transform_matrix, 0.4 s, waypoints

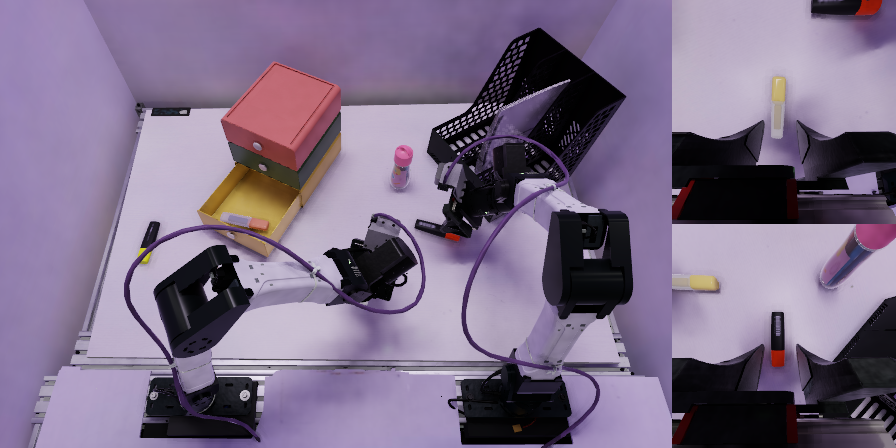R 377 -205 61, 26 70 -67, 95 -33 3, 51. L 233 -34 59, 61 -21 -77, -32 -95 1, 50. Camera -171 25 972, 50 2 -86, 1 -100 -1
right matrix: 0.201 0.945 0.257 0.377 0.640 -0.325 0.696 -0.205 0.741 0.025 -0.671 0.061; gripper: 0.051
left matrix: 0.729 -0.316 0.607 0.233 -0.237 -0.949 -0.209 -0.034 0.642 0.009 -0.766 0.059; gripper: 0.050

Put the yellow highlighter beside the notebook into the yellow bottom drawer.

right matrix: 0.212 0.936 0.280 0.382 0.640 -0.349 0.684 -0.203 0.739 0.034 -0.673 0.051; gripper: 0.050
left matrix: 0.715 -0.367 0.596 0.236 -0.260 -0.930 -0.261 -0.042 0.650 0.032 -0.760 0.050
